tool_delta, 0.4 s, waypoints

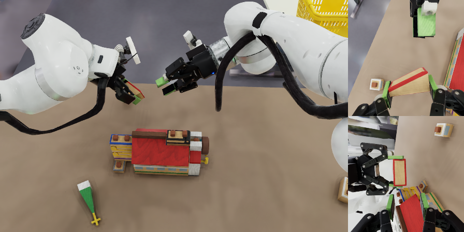R -32 615 602, -88 39 -26, 34 91 23, 49. L -127 635 597, 48 84 25, 44 2 -90, 64. Camera 778, 0 78 62, 100 0 0

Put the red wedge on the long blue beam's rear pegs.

R505500506502500504501 L508515511503505492459
